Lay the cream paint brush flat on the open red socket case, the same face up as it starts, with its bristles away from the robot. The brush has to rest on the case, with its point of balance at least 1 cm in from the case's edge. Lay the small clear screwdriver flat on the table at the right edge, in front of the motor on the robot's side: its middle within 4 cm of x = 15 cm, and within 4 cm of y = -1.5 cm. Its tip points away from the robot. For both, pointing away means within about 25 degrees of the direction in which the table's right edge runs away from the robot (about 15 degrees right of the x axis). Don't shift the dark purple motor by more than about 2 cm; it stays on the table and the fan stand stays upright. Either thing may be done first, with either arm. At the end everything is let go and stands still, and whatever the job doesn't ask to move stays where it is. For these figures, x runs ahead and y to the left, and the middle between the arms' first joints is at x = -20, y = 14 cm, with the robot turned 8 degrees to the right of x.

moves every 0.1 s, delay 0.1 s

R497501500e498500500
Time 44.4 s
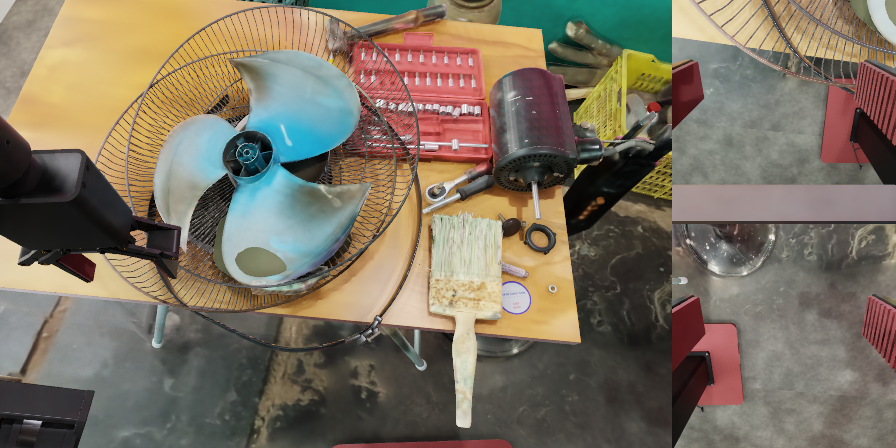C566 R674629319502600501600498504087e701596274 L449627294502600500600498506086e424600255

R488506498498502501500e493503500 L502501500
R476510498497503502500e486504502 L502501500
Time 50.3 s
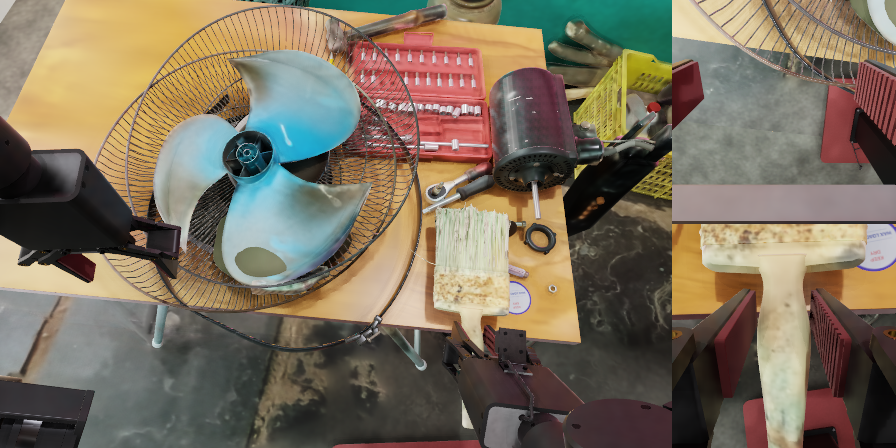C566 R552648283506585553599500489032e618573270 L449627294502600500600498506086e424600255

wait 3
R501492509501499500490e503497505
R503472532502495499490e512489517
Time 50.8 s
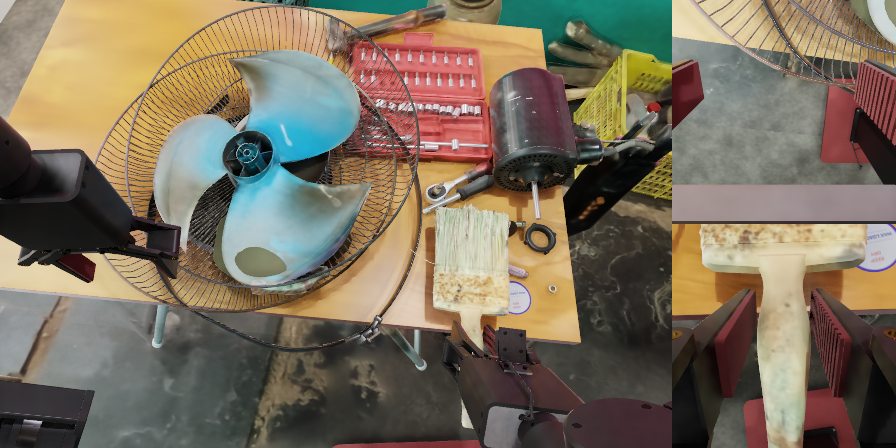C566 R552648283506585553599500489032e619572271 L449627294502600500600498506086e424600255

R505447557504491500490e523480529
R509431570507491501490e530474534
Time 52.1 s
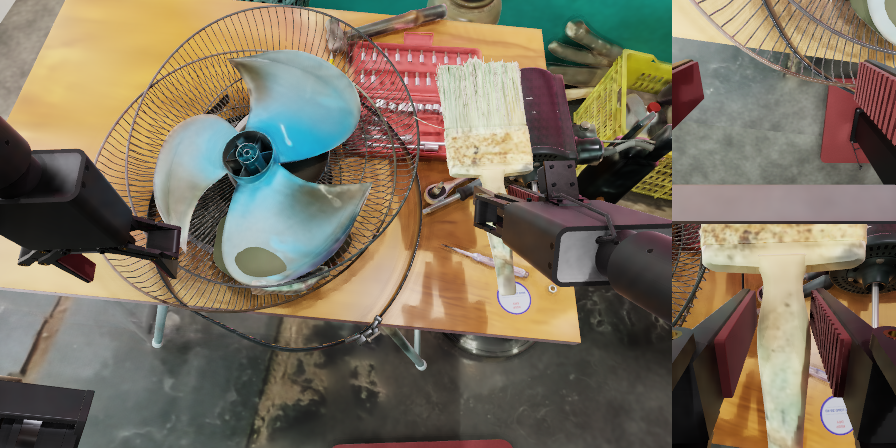C566 R552615319496579561600501505032e630561285 L449627294502600500600498506086e424600255

R479497562496503505490e489508492
R489505568496503503490e488508491
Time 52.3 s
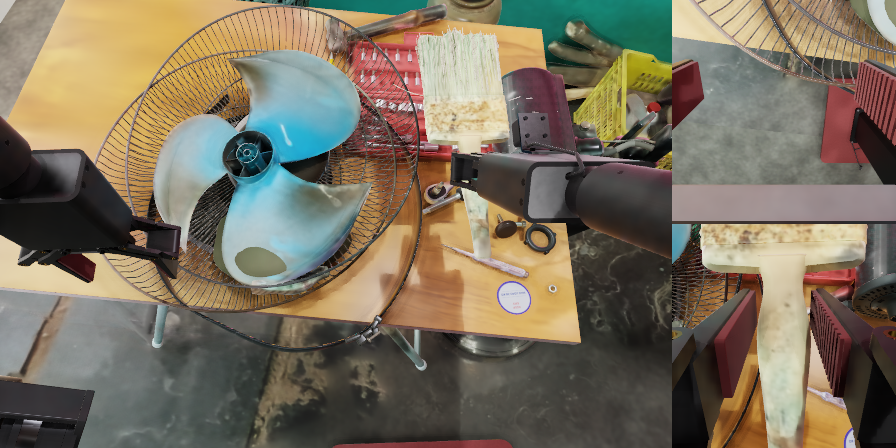C566 R546613330493580560600505504032e628563284 L449627294502600500600498506086e424600255

R502517568495503501490e488508490
R513530561494502499490e489508491
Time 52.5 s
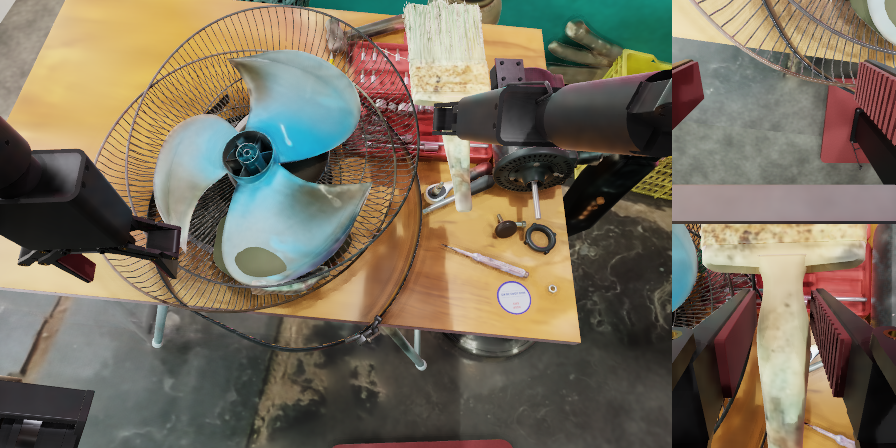C566 R544614345493581558600506504032e626564282 L449627294502600500600498506086e424600255

R520539548493500497490e490507492
R522542534494499496490e491505493
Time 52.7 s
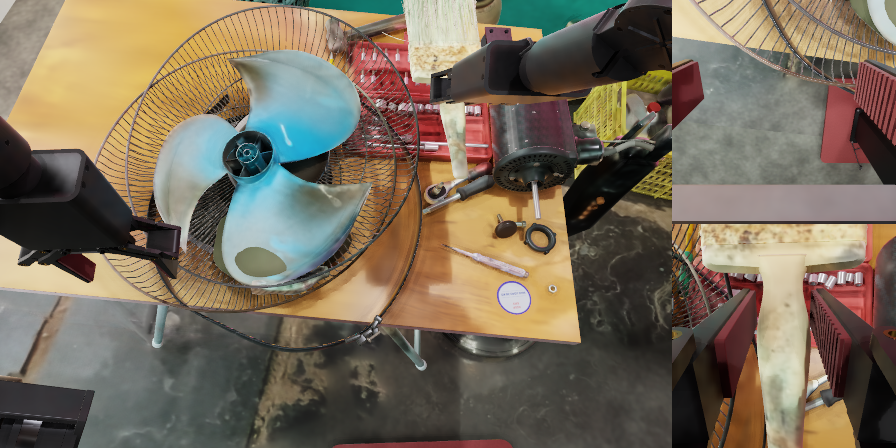C566 R546620357494584554600504504032e624566280 L449627294502600500600498506086e424600255

R519538521495499496490e493503495
R512525510496499497490e495501497
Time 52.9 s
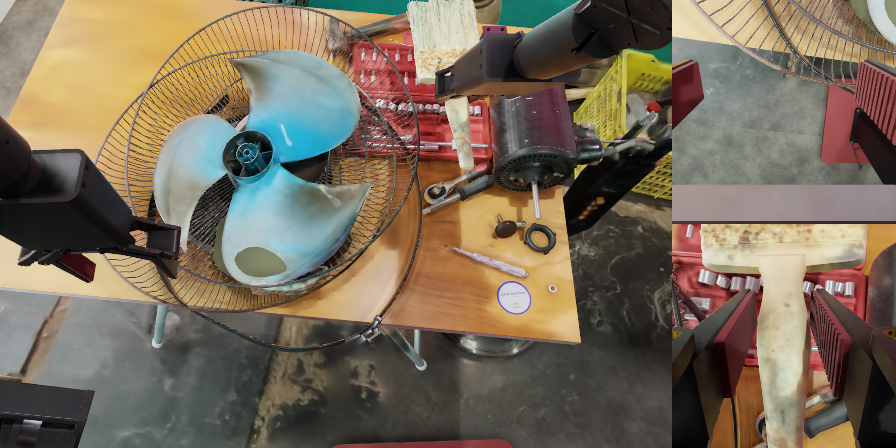C566 R551629364497586551600501505032e622567279 L449627294502600500600498506086e424600255

R504510503e498500498
hold
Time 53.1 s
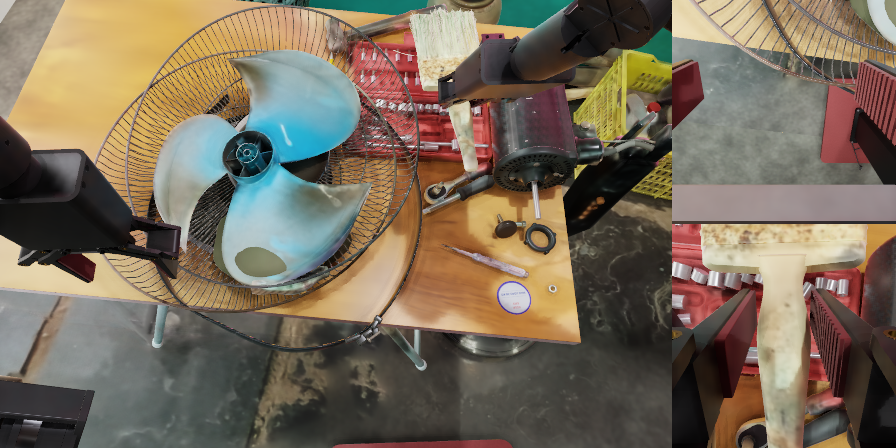C566 R553634365498587549600499505032e621567278 L449627294502600500600498506086e424600255

hold
hold
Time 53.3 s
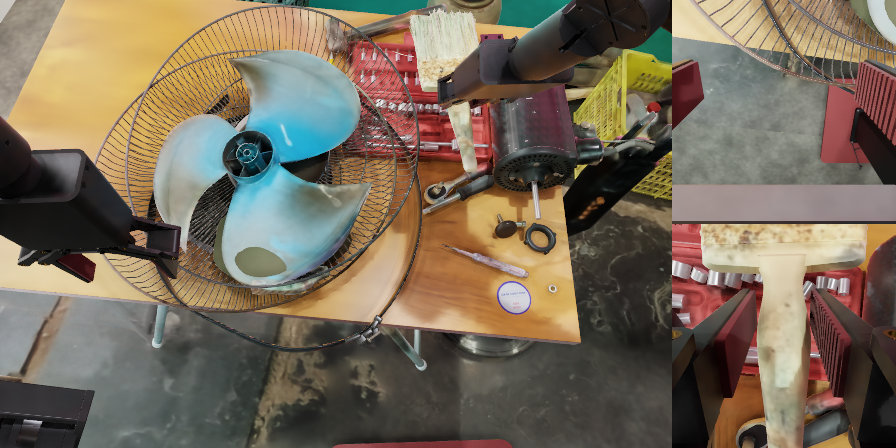C566 R553634365498587549600499505032e621567278 L449627294502600500600498506086e424600255

hold
R500506500
R500512500
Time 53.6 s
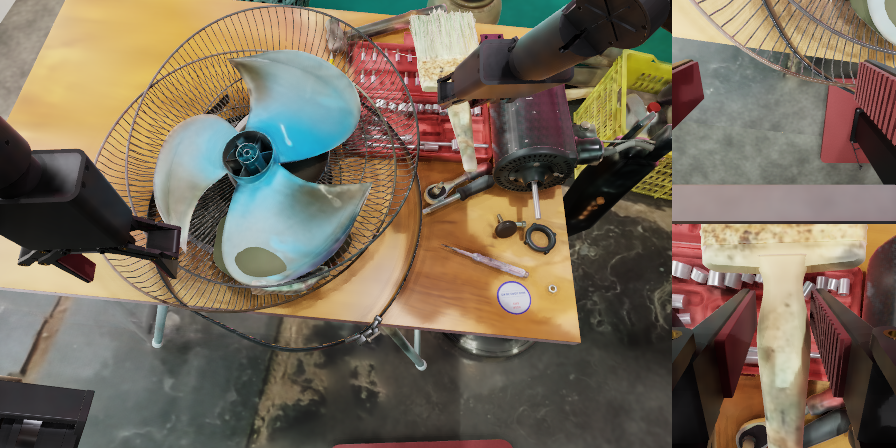C566 R553634365498587549600499506032e621567278 L449627294502600500600498506086e424600255

R501515499
R501515499
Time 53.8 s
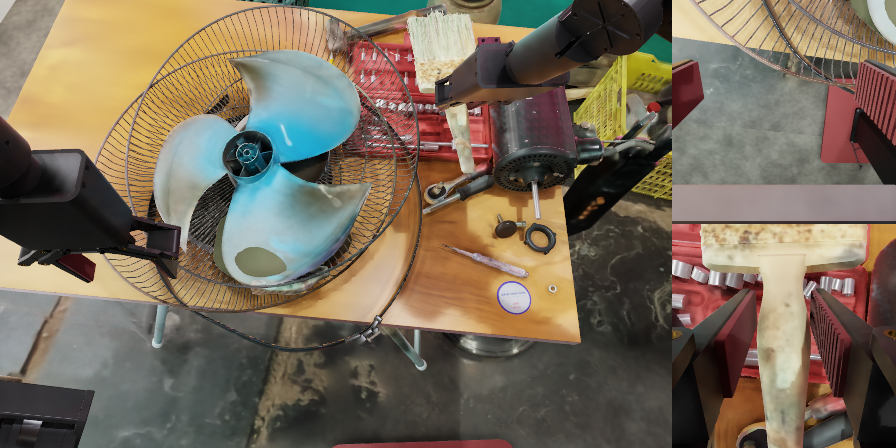C566 R552636366498587549600499506032e621568277 L449627294502600500600498506086e424600255

R500512500
R500512500
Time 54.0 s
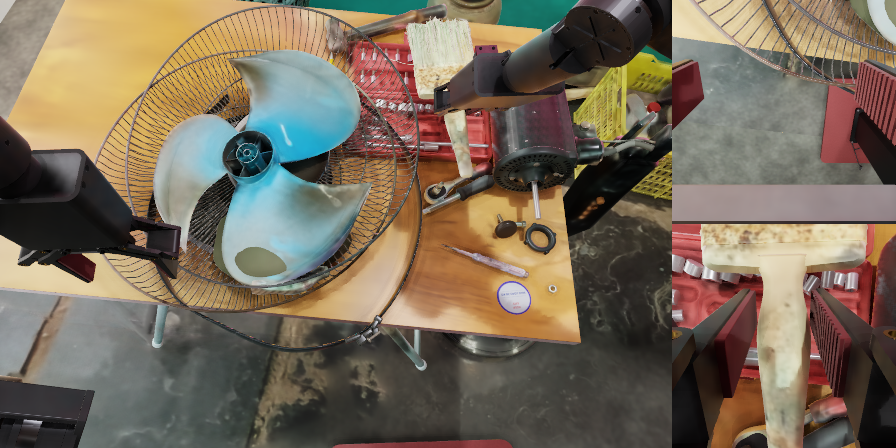C566 R552639365498587549600499506032e621569277 L449627294502600500600498506086e424600255

R500513500e505500503
R501515499e505500503
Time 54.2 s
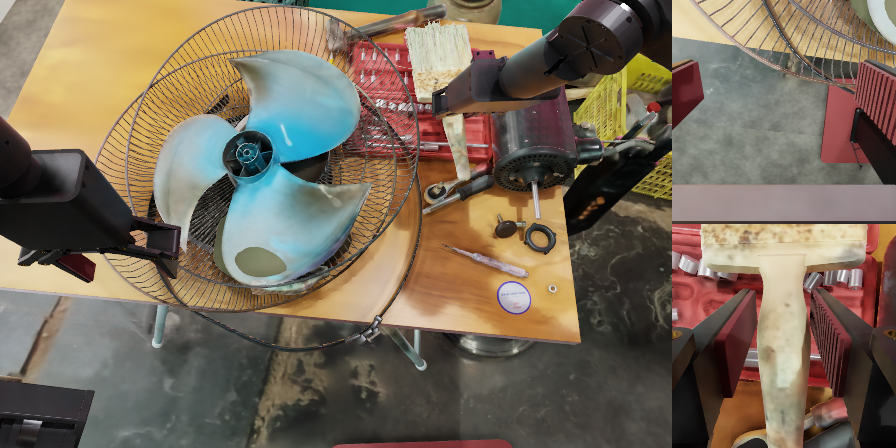C566 R552642365498587549600499506032e621569277 L449627294502600500600498506086e424600255

R502515500
R501511500
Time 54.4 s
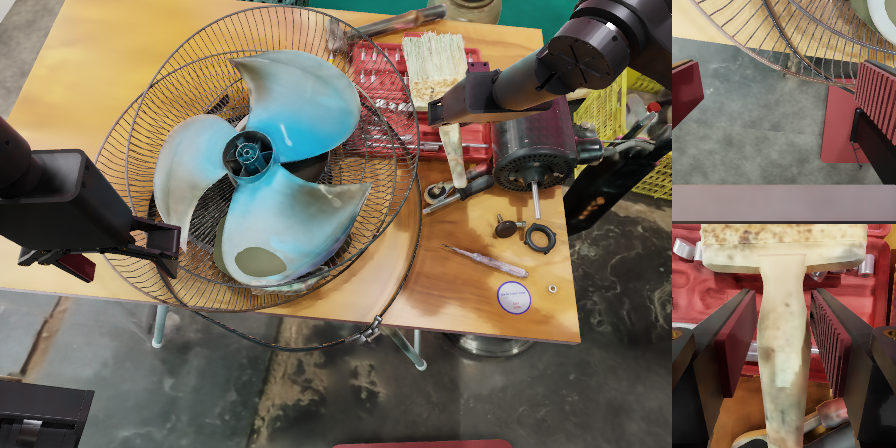C566 R552645365497587549600499506032e622570277 L449627294502600500600498506086e424600255

R500508500
R500508500
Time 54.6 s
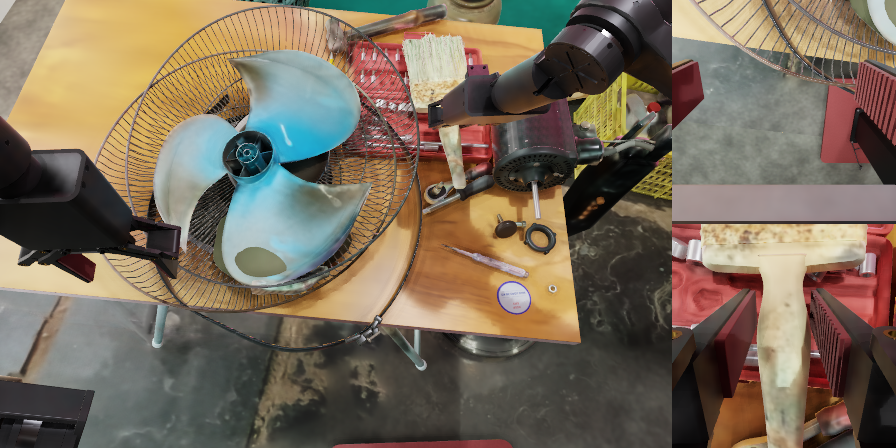C566 R553647365498587549600499506032e622570277 L449627294502600500600498506086e424600255

R500505500500501500518
R500502500500501500518
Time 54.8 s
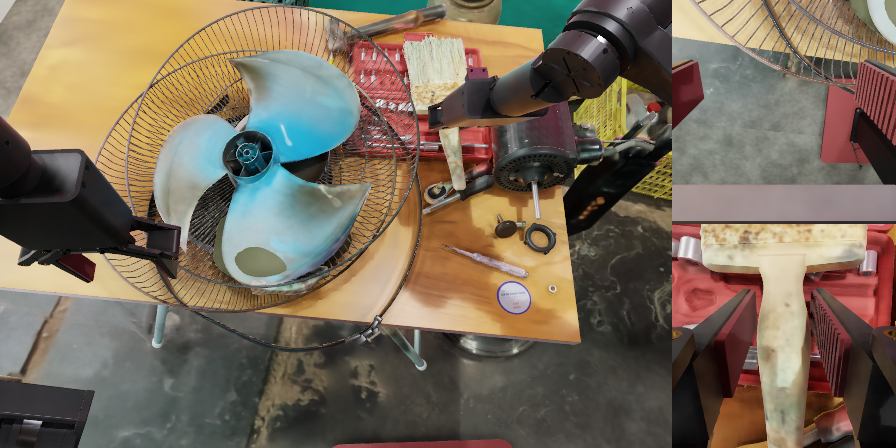C566 R553648365498587549600499506033e622570277 L449627294502600500600498506086e424600255

R500500500500500500517
R500500499500500500507e504500503
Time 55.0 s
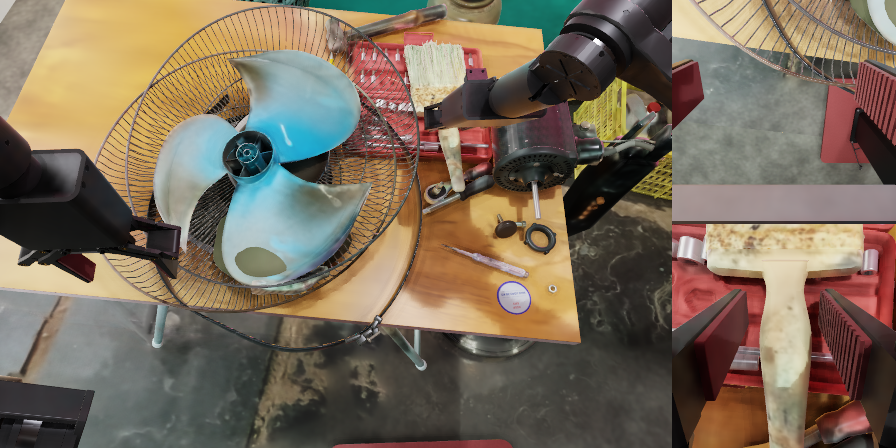C566 R552648366498587549600499505049e622570277 L449627294502600500600498506086e424600255

hold
hold
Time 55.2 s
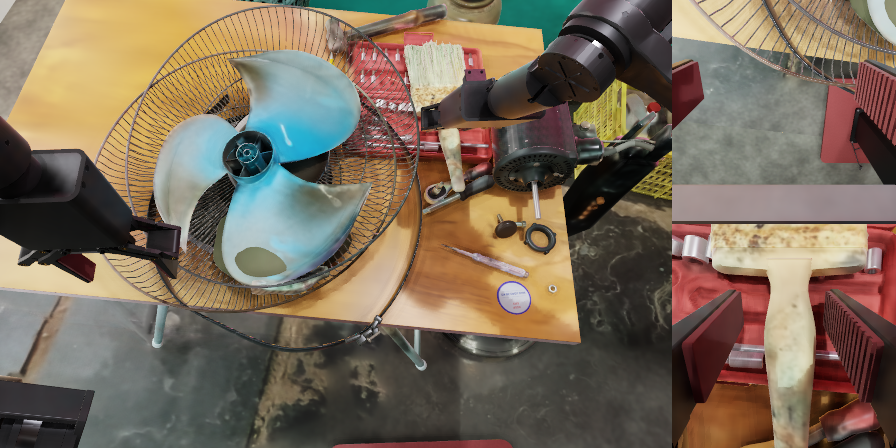C566 R551648365498587549600500506049e622570277 L449627294502600500600498506086e424600255

hold
R500495498
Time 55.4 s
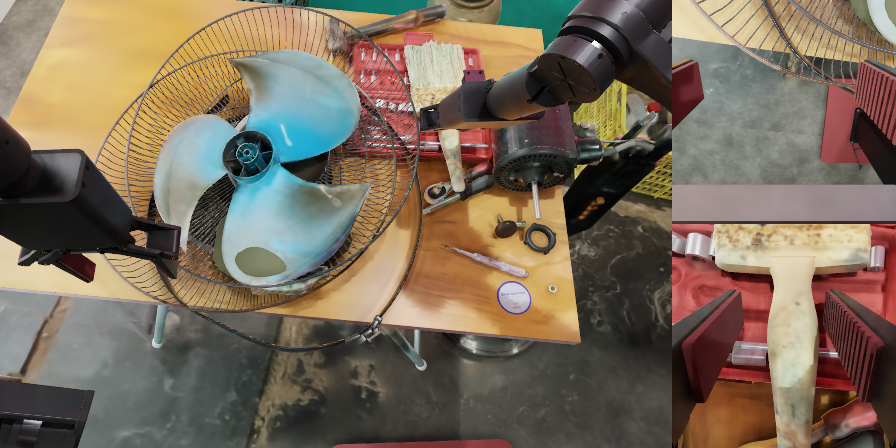C566 R551648365498587549600500506049e622570277 L449627294502600500600498506086e424600255

R500489497
R500486497
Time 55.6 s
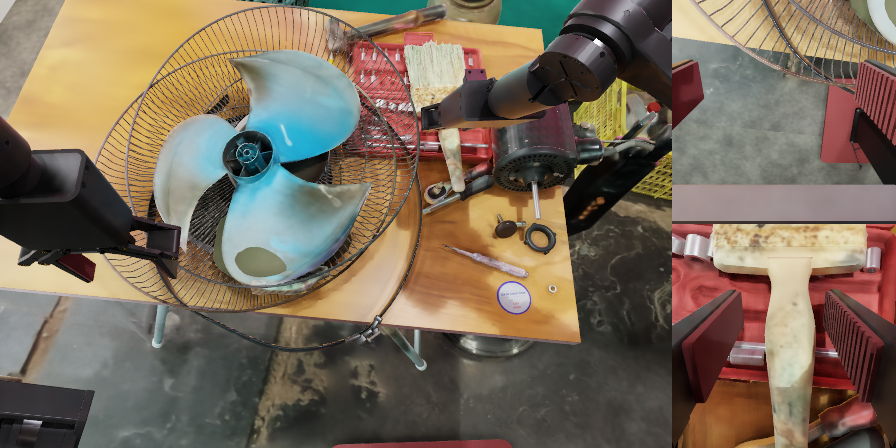C566 R552647365498587549600499506049e622570277 L449627294502600500600498506086e424600255

R500486496
R500486496
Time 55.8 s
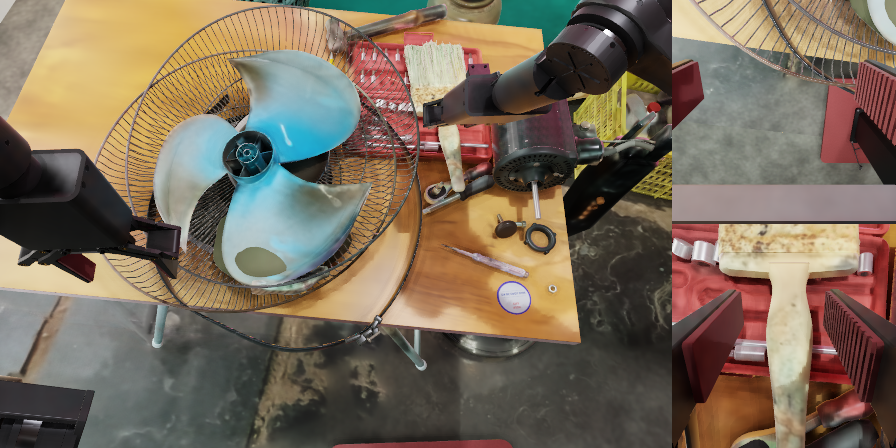C566 R552644364498587549600499506049e623570278 L449627294502600500600498506086e424600255

R500491498
R498491498500500500476
